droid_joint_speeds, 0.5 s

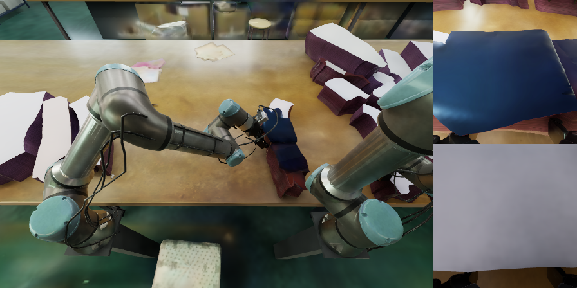R joints 33 -97 150 -154 -100 -138, 253 -705 48, -5 -26 -97, -98 18 0, 86. L joints 26 -43 88 -176 -105 -163, 424 -247 52, 4 -67 -74, -100 -7 1, 87. Camera -123 -1 763, 59 1 -81, 1 -100 0

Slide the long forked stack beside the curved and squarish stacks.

[0.08, -0.16, -0.03, 0.20, -0.01, 0.08, 0.02, -0.04, 0.11, -0.21, 0.07, 0.01, -0.04, 0.00]
